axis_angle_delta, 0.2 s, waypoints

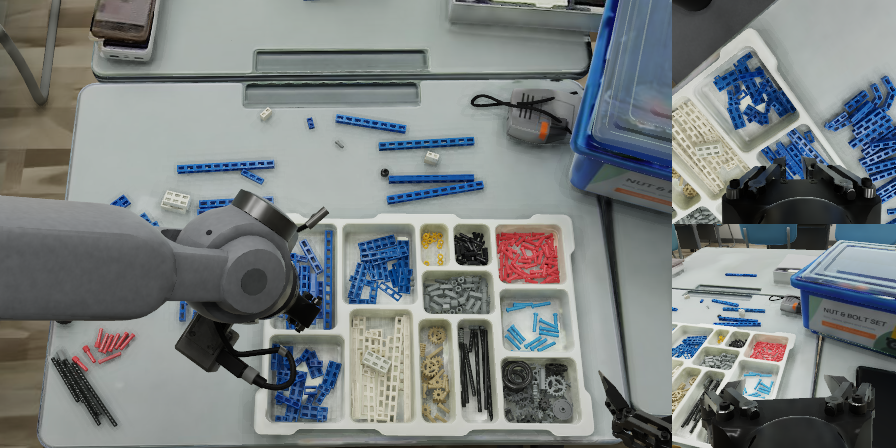R 302 -317 138, 79 22 -56, 26 -97 -2, 88. L 391 48 61, 17 -13 -98, 57 82 -1, 17. Camera 111 2 997, 38 0 -93, 0 -100 0

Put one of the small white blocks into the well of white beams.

left position: 7.5 1.8 0.1; rotation: -0.37 -0.88 -0.29 3.5; gripper: 1.7
